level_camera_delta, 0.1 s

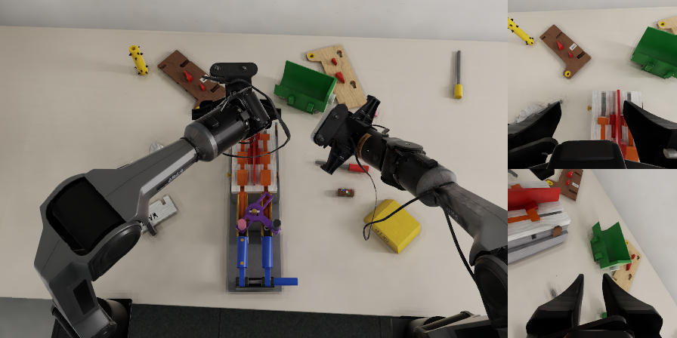R 152 714 388, -33 67 67, 55 -44 71, 23. L -44 689 403, -13 85 50, 99 11 7, 83. Camera 840, -1 93 38, 100 1 0

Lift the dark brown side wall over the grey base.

R507474518503517504499 L475510523499494508501
